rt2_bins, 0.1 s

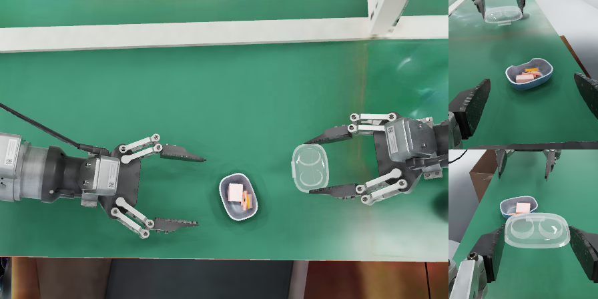R 413 -65 66, -7 90 -42, 100 8 -1, 61. L 386 81 43, -6 -94 -34, -100 6 1, 78. Camera 284 2 699, 23 7 -97, 1 -100 -7

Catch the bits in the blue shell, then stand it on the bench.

0 128 129 128 132 129 139 141 129 138 135 128 128 128 52
